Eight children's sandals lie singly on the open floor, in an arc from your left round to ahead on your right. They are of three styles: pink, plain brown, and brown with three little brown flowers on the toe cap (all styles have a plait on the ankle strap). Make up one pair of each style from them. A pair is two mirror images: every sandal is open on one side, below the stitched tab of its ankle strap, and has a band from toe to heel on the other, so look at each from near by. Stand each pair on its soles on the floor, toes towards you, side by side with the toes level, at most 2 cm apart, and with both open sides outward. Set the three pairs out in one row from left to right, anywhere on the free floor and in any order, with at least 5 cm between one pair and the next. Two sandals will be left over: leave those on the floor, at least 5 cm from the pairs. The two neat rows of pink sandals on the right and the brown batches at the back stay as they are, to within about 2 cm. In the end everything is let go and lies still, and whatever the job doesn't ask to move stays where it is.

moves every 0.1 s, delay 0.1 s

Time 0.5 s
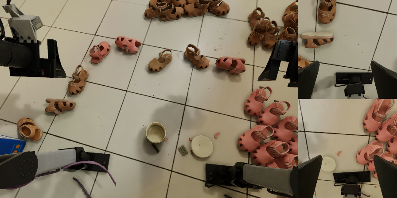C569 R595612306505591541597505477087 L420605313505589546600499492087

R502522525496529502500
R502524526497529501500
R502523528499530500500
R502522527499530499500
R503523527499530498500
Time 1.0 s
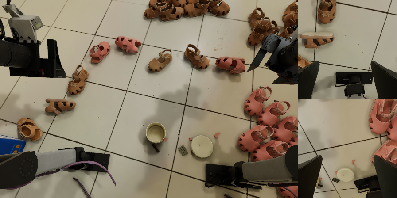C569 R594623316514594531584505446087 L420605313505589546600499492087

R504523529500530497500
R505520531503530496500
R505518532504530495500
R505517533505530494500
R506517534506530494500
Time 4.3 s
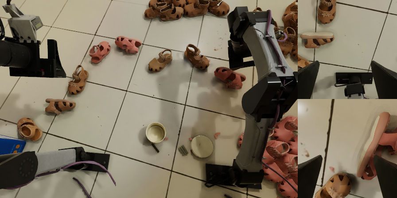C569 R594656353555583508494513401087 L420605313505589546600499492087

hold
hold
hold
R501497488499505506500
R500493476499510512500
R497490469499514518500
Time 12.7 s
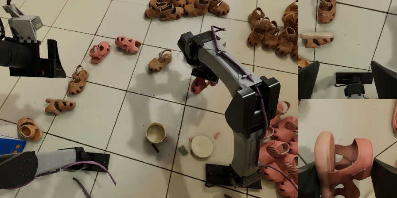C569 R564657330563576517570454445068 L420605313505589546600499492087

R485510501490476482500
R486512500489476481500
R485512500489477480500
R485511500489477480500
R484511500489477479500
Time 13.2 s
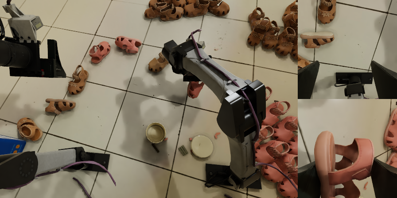C569 R557657330567567531574440472068 L420605313505589546600499492087

R484510500489477479500
R483510500490477478500
R482511500490478477500
R481511499490478476500
R482515499491480477500
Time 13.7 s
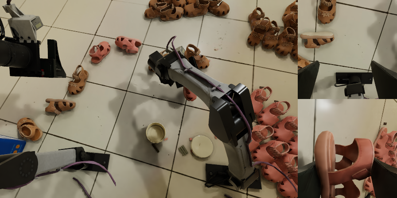C569 R548657330567558545566425498068 L420605313505589546600499492087

R484516498492482479500
R487516498493485480500
R493513499494490484500
R496514500496493487500
R498516500498495490500
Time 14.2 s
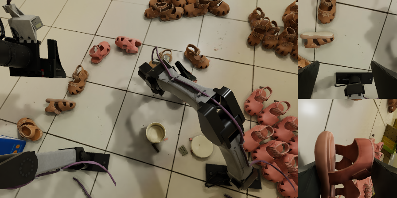C569 R542659330567551554551416516068 L420605313505589546600499492087

R498518499498496490500
R497519498497496490500
R496520498498496491500
R495520498498496492500
R497517497498496492500
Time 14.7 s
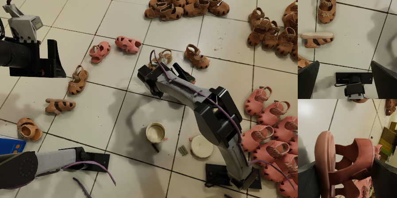C569 R542662330567549556548414518068 L420605313505589546600499492087

R498514498498497492500
R499512498498498493500
R499511498499498493500
R498511499499498494500
R498511499499498494500
R499511498499498494500
R499511498499498494500
R499511498499498494500
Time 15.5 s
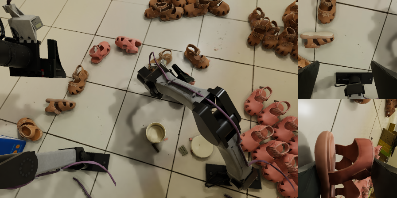C569 R542663330567549556547414519068 L420605313505589546600499492087

R498510498499498494500
R498510499500498494500
R498510499500498494500
R498510498499498494500
R498510498499498494500
R498510498499499494500
R498510498499499494500
R498510499500498495500
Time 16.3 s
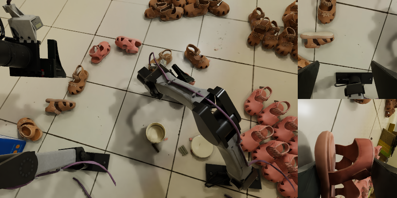C569 R542664330567549556546414519068 L420605313505589546600499492087

R497510500500498495500
R498509499500498495500
R498508498500499495500
R498508498500499495500
R498508499500499495500
R497509499500499495500
R497509499500499495500
R497508499500499495500
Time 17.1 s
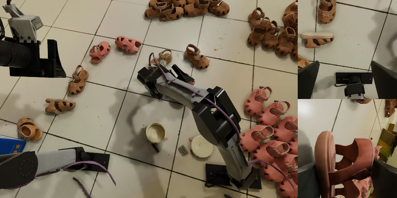C569 R542664330567549556546414520068 L420605313505589546600499492087

R497509499501499495500
R497509500501499496500
R497509500501499496500
R496512500500497495500
R495515501499494494500
R495517500498492492500
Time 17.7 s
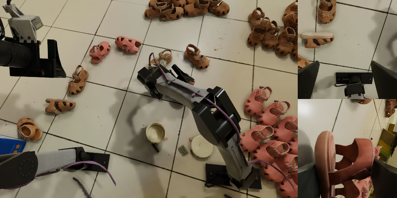C569 R541665331566549557547414519068 L420605313505589546600499492087

R496515498496491490500
R497509498497494491500
R498504498498496492500
R499501500499497494518
R500499500500498494518
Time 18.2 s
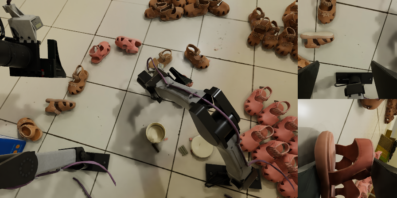C569 R540668331564548560542413525071 L420605313505589546600499492087

R500500500500498495512
R498503499
R492502492
R486502487
R478501482
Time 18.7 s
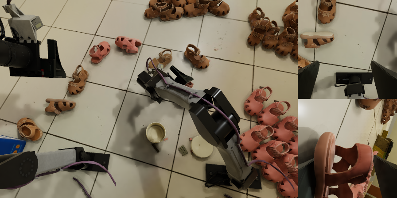C569 R541667330565547560538412527085 L420605313505589546600499492087

R470501482504500501500
R468505481505500502500
R469511481504501502500
R471512479503502502500
R470512479504502502500
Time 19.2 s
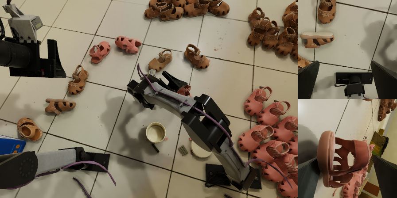C569 R532663322565546560536411529085 L420605313505589546600499492087

R481499488500505507500
R491488497497508511500
R501486503492510515500
R506490506489512517500
R508491505487511518500
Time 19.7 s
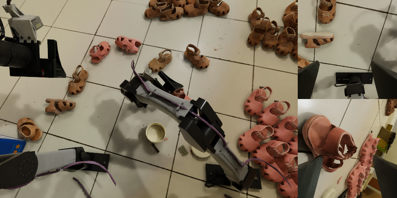C569 R527659318565555553546416531085 L420605313505589546600499492087

R505490504487509519500
R502489502487507520500
R501488502487506521500
R500487502487505523500
R500487502488504524500
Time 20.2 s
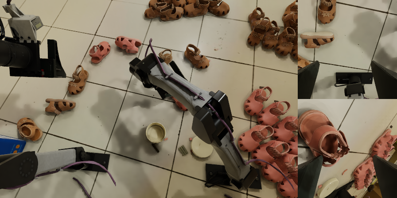C569 R532656321555576533568435535085 L420605313505589546600499492087

R499485502489503524500
R497484503490502525500
R495482504491501526500
R495481503492500526500
R495480504494498527500
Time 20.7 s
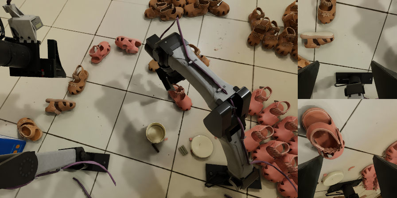C569 R534652324532593519585463536085 L420605313505589546600499492087

R494480504495497527500
R493488503496497523500
R492497502497496518500
R492505499496496514500
R494509497495496512500
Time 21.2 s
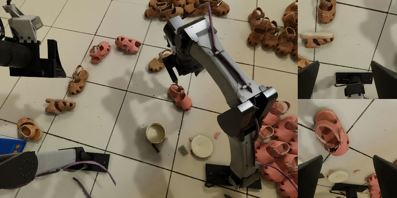C569 R535647327506599516592489537085 L420605313505589546600499492087

R496507498496497510500
R497502498497498507500
R496499497499499505500
R495498498499499504500
R496497498
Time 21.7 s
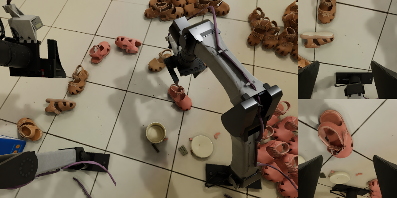C569 R535650327497599512592498539085 L420605313505589546600499492087

R497497498
R497497499
R498498499
R498497499
R498498499
R498497499
R498497499
R498497499
R498497499
R498497499
R498498499
R498497499
R498497499
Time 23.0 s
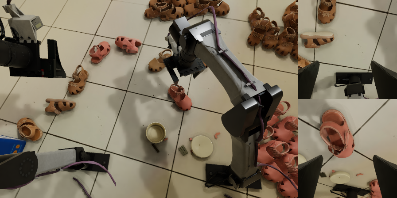C569 R535650326496599511592499540085 L420605313505589546600499492087

R499498499
R499498500
R499498499
R499497500
R499498499
R499498500
R499497500
R499498500
R493502495500492501500
R488506490500483501500
R484510485500477501500
R481512482500473501500
R484507486500479501500
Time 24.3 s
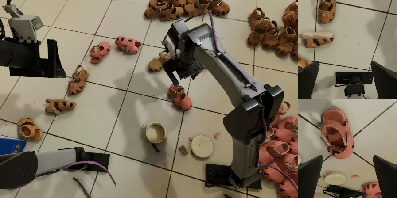C569 R533652325494599511586499552085 L420605313505589546600499492087

R490503491499487501500
R493512497500493501500
R493524500500496501500
R493531498
R494532497
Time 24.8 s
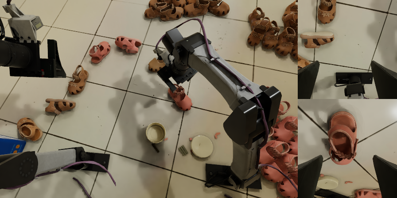C569 R530658324492599512578499563085 L420605313505589546600499492087

R494529497
R495527496497499499500
R495524496497499499500
R496522495496499499500
R496520495496499499500
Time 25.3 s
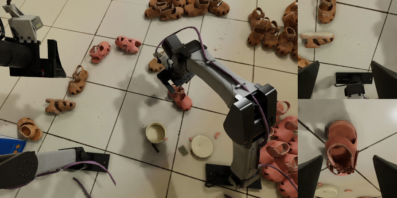C569 R530664325491599513577499563085 L420605313505589546600499492087

R496519495496499499500
R496518495496499499494
R496517494496499499494
R496517494496499499487
R496516494496499499487
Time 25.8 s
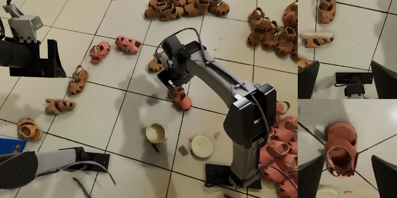C569 R530665325491599513577499563078 L420605313505589546600499492087

R496515495496499499487
R496515495496499498487
R497515496496499498487
R497515496496499498487
R497515496496499498487
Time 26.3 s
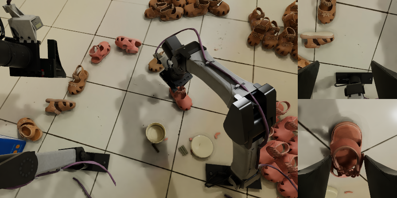C569 R529665325490599513577499563054 L420605313505589546600499492087

R497515496496499498487
R497515496496499498487
R497514496497499498487
R497511496497499499487
R497510496497499499494
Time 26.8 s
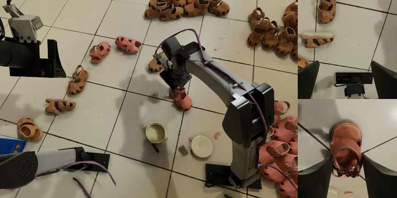C569 R529666325491599512577499563050 L420605313505589546600499492087

R497510496497499499494
R498498497497500499494
R498486498497501499504
R500476500498509500500
R502469505501516501500
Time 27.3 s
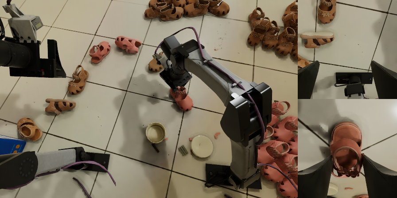C569 R530664323493599508577500563050 L420605313505589546600499492087

R504476510503523502500
R507487511503526501500
R512497510501529500500
R515499512502531500500
R514500513502532500500
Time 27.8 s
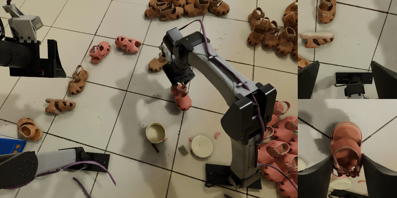C569 R531658324494599509590501543050 L420605313505589546600499492087

R515501511502532499500
R515504511502531499500
R515506511502531499500
R512507508501523499500
R510509505501517498500
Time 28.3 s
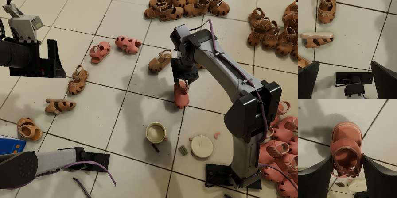C569 R534659327498599512600501510050 L420605313505589546600499492087

R508510504501512498500
R508512503500510498500
R509511503500509498500
R509512504501508498500
R510512503501508498500
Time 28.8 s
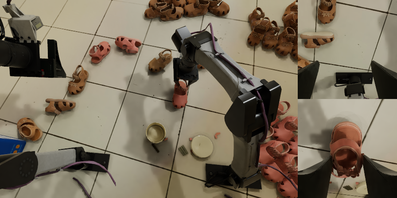C569 R535662327499599512600501499050 L420605313505589546600499492087

R509509502500507498500
R509504502500506498500
R508502503501505498500
R508502503501504498500
R508502503501503498500
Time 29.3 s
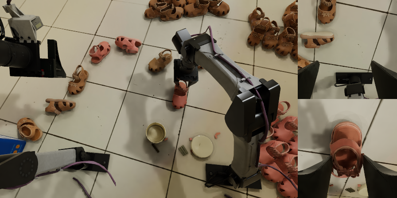C569 R535664327500599512600501495050 L420605313505589546600499492087

R507502503501503498500
R507502503501503499500
R507502503501503499500
R507502503501503498500
R508502503501503498500
R507502503501503499500
R507502503501503499500
R507502503500503498500
R507502502500503498500
R507501503501503499500
R507500503501503499500
R507500503501503499500
R507500503501503499500
R507500503501503499500
R507500503501503499500
R507500503501503499500
R506500502501503499500
